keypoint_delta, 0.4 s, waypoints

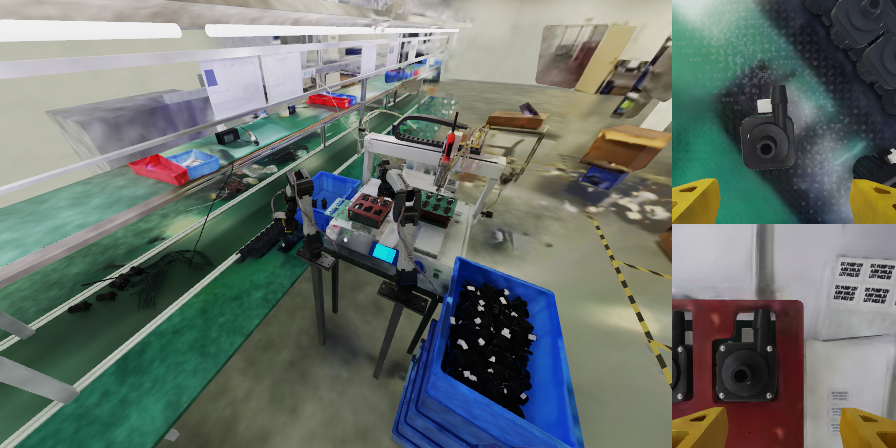R 289 708 1064, 25 88 42, 87 -1 -49, 50. L -302 910 1051, -35 93 -12, -36 -2 93, 58. Camera 1052, 0 64 77, 100 0 0

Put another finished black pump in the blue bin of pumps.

R489507517512495503502495505 L497520494495501490502494483
